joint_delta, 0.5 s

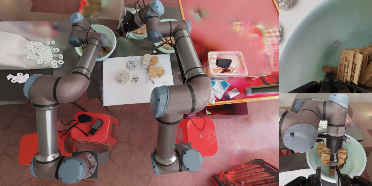R joints 92 -53 64 -111 -45 105, 760 46 273, 9 70 -71, 99 -14 -1, 30. L joints 79 -33 52 -108 -115 -3, 809 165 46, -9 -41 -91, 10 90 -41, 1. Camera 108 -6 1108, 29 -6 -95, -8 -100 4

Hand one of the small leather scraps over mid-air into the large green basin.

R500500500500500500499 L509488478539497510524
